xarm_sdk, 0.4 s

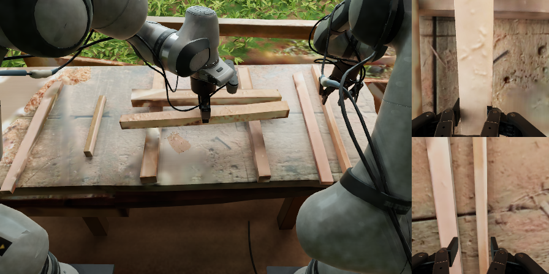R 612 -482 82, -3 2 -100, -8 -100 -2, 52. L 522 -40 95, -1 -4 -100, -100 -9 1, 39. Camera -180 -37 797, 66 -1 -75, 1 -100 2
right.set_servo_cartesian([611.7, -481.9, 82.1, -179.1, 1.5, -4.7])
right.set_gripper_position(495)
left.set_servo_cartesian([522.5, -40.4, 94.8, 179.3, -2.3, -84.7])
left.set_gripper_position(370)

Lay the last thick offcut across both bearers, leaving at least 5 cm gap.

right.set_servo_cartesian([619.5, -492.0, 64.6, -180.2, 0.1, -1.8])
right.set_gripper_position(500)
left.set_servo_cartesian([523.2, -43.1, 89.2, 179.8, -0.1, -87.3])
left.set_gripper_position(0)
